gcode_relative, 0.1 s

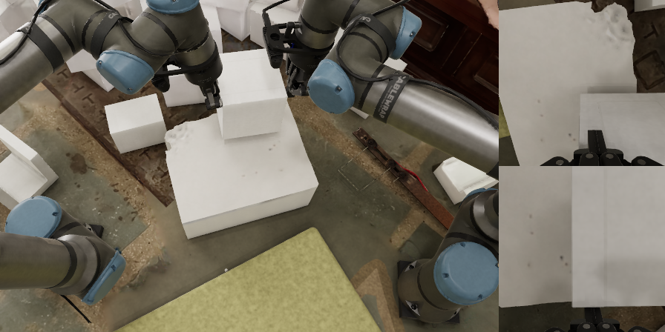R 330 -56 318, -5 16 -99, 95 31 0, 0. L 278 101 323, 5 -16 -99, 95 31 -1, 0. Camera -253 -13 1106, 44 3 -90, 11 -99 2

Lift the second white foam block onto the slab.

T1 G91 G1 X-5.1 Y-1.7 Z-2.4 A0.0 B0.0 C0.2 S0.0
T2 G91 G1 X-5.6 Y-1.8 Z-2.3 A-0.2 B-0.2 C0.3 S0.0
